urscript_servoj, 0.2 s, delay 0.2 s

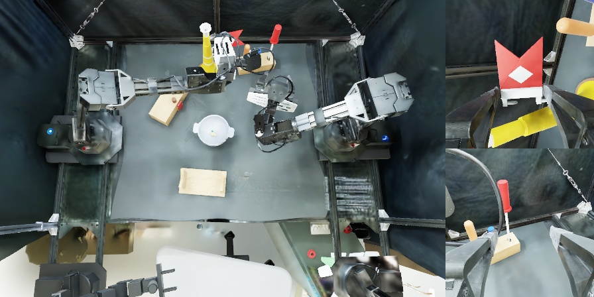R joints 10 6 28 -67 107 131, 145 -195 244, 95 -28 -15, -28 -96 -1, 59. L joints 10 29 -17 65 69 -17, 277 -31 229, 88 -12 -46, -47 -17 -87, 50. Camera -266 -8 1058, 21 -1 -98, -1 -100 1
servoj([0.1682, 0.1042, 0.4864, -1.1653, 1.8604, 2.2829]) # right
rq_move(5) # right
servoj([0.1782, 0.5050, -0.2881, 1.1320, 1.1961, -0.2889]) # left
rq_move(43) # left

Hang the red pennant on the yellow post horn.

rq_move(1) # right
servoj([0.2324, 0.6463, -0.3176, 1.4200, 1.1940, -0.4283]) # left
rq_move(220) # left
